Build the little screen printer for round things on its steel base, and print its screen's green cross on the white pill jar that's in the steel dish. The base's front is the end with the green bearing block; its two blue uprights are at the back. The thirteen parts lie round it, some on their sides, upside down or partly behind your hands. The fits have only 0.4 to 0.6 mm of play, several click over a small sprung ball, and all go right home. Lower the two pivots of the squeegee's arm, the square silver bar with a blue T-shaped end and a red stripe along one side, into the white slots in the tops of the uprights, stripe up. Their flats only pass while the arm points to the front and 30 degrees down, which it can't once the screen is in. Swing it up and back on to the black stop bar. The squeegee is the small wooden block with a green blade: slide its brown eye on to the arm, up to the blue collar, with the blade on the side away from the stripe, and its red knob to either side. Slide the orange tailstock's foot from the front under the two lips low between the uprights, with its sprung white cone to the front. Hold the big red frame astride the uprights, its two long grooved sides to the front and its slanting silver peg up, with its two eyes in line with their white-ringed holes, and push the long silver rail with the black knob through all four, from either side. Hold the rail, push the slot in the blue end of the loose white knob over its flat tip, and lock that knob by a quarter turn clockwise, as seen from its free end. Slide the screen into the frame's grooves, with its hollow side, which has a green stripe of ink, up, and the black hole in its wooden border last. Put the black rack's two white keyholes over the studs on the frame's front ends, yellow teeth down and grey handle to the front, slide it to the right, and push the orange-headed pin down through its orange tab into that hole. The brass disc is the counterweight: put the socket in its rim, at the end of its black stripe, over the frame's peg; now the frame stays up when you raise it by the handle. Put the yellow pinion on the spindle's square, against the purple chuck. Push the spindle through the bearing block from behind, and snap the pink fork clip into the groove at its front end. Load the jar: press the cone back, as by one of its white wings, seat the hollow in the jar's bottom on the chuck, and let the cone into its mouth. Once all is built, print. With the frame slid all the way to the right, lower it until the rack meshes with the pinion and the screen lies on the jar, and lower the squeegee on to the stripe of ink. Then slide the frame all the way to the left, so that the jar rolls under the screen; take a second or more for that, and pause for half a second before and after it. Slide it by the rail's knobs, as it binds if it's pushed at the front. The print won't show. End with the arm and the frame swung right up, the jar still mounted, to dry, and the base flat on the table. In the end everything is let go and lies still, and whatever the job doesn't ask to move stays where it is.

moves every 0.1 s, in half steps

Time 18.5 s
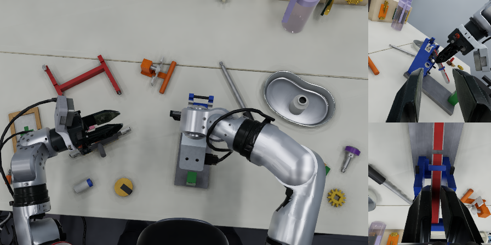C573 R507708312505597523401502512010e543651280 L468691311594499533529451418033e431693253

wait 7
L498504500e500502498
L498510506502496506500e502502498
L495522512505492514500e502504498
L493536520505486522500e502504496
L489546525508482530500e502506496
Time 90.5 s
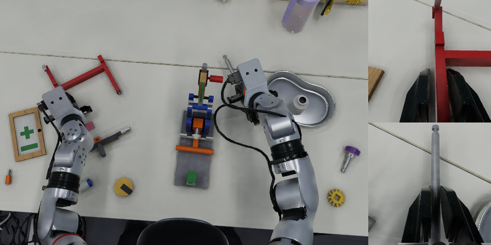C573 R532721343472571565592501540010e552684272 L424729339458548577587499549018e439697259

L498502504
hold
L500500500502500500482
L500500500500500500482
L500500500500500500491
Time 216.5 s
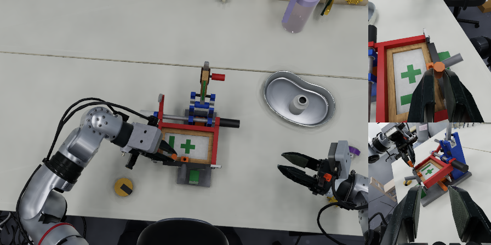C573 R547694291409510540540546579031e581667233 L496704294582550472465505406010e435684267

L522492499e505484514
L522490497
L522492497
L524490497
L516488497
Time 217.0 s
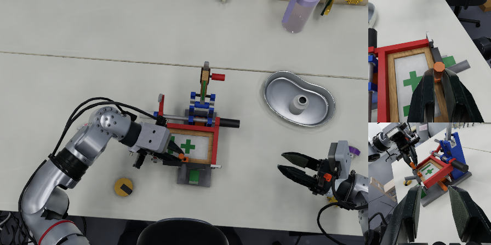C573 R547694291409510540540546579031e581667233 L499705294582550472465505407010e436683269

L510488497
L506488498
L506488498
L506488498
L506490496
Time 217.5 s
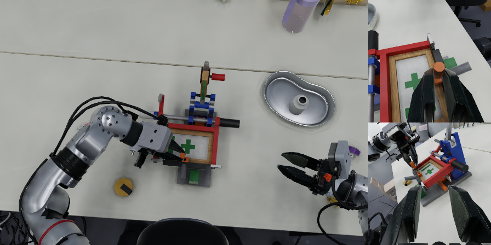C573 R547694291409510540540546579031e581667233 L500704294582550472464506407010e436683270

L504492496
L502496498
hold
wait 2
L502504502498500498491
L504508502
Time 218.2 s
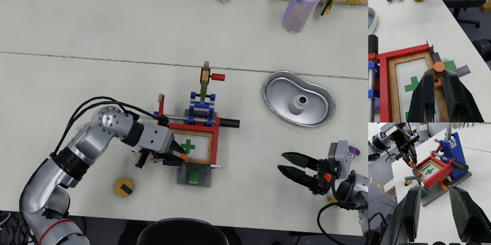C573 R547694291409510540540546579031e581667233 L501704294582549471464507407010e437683270

L504512502
L502512500
L500514500
L498514500
L498516500
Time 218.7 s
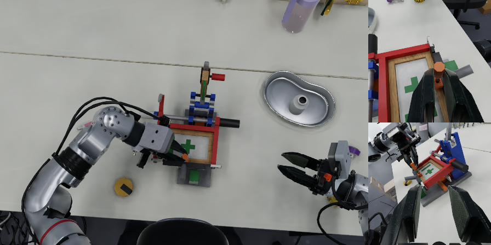C573 R547694291409510540540546579031e581667233 L501705294583548471463506407010e437684270

L498514500
L498518500
L496522500498500504491
L496526500e498498500
L496528498498498504491e498496500
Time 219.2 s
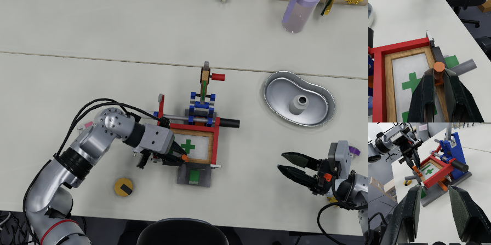C573 R547694291409510540540546579031e581667233 L501708294582549471463506407010e437684270

L498518498
L498514498
L498512500
L496514498496500502491
L496518498
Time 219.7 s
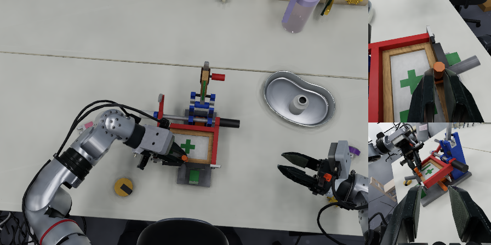C573 R547694291409510540540546579031e581667233 L501710294582549471464506407010e437684270

L496516498
L496514498
L496514498496498506491
L496514498496498506491
L500506498498498502491
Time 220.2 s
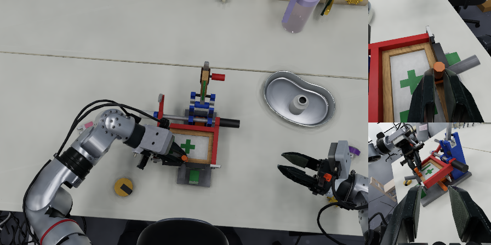C573 R547694291409510540540546579031e581667233 L501710294582549471463506407010e438684270

L504500500500500498491
hold
hold
hold
hold
R514490495500510506500 L500500500500500500514
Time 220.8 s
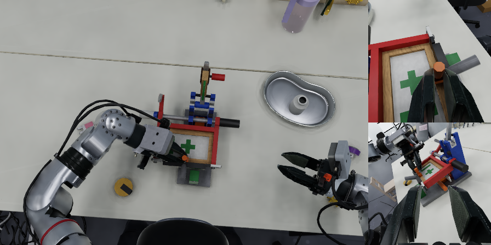C573 R548695291409511541541547578031e581667233 L501710294582548470463506407011e438684270

R528480491501518512500 L500500500500500500512
R540488492503526516500 L496498500500500500508
R542498496507528518500 L492494502
R528502499505520512500 L490492503
R514500499502510506500e499522480 L486490505
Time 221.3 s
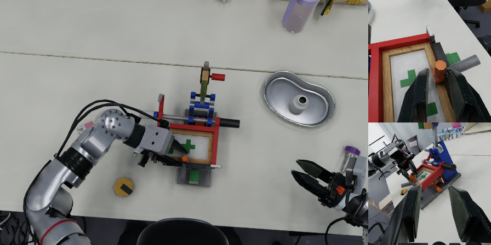C573 R555695289417502555548552571031e581666229 L500710294582548471463506407021e437684269

R504496502e499520484 L469476514
L451462520
L434472511500494498500
L426488500500486496500
L423500490498482496500e452476454
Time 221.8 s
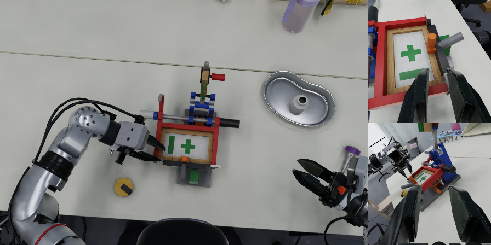C573 R555694289417502556548551571031e581668227 L487708295583549475469503405021e432681265

L431506483500484496500e458476454
Re497514490 L435516477498486496500
Re497516490 L436526471498486496500
L457512486502490496500
L457510490504490498521
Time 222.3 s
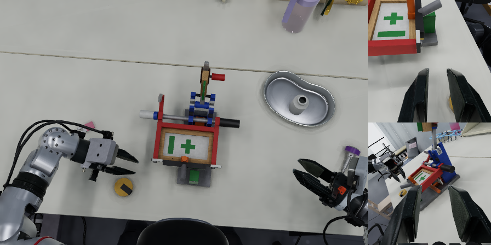C573 R555694289417502556549551571031e580669226 L474713290586548482479501402025e425679256

L447518487502488498521
L437526481500486498511
L453514488502490498500
L464514492502494500522
L467516490502498500522
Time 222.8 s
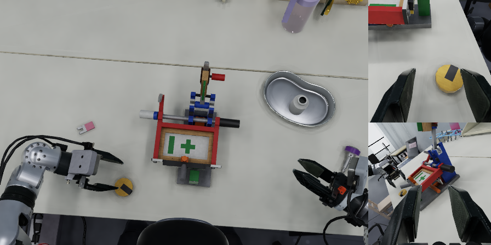C573 R555694289417502556549551571031e580670226 L464719286587547487485501401057e423679251

L469518490502498500511
L475516489e498498500
Re498512494 L480512491e498494500
Re498512494 L481512489
L482510491
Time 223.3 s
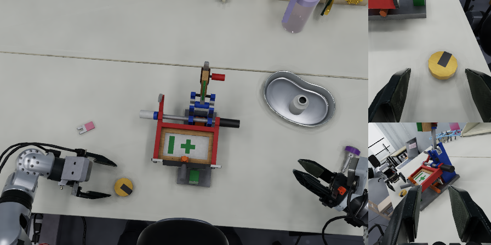C573 R555695289417502556549551570031e580671225 L460722284587547488485502401062e423680251

L484512493
L486512491
L486510493
L488506493
L492502496
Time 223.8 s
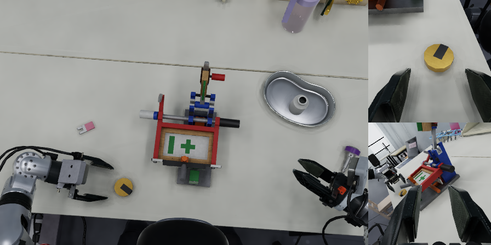C573 R555695289417502556549551571031e580671225 L459724283587547488485502401062e424682251

L494500498
L494500498
L494500498
L496500498
L496500498
L496502498
